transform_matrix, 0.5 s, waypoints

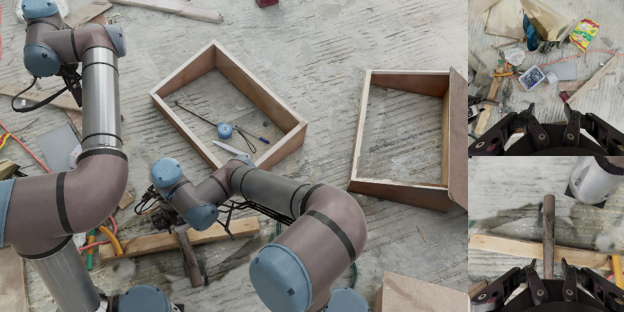R 278 193 76, 0 0 -100, -35 94 0, 58. L 562 480 336, 0 0 -100, 86 51 0, 69. Camera -289 24 1305, 56 1 -83, 1 -100 0
right matrix: -0.936 -0.352 0.000 0.278 -0.352 0.936 -0.002 0.193 0.001 -0.002 -1.000 0.076; gripper: 0.058
left matrix: -0.514 0.858 0.004 0.562 0.858 0.514 -0.002 0.480 -0.004 0.003 -1.000 0.336; gripper: 0.069

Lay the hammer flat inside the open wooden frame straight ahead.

right matrix: -0.938 -0.347 -0.001 0.275 -0.347 0.938 -0.003 0.191 0.002 -0.002 -1.000 0.043
left matrix: -0.515 0.857 0.003 0.562 0.857 0.515 -0.003 0.480 -0.004 0.001 -1.000 0.336
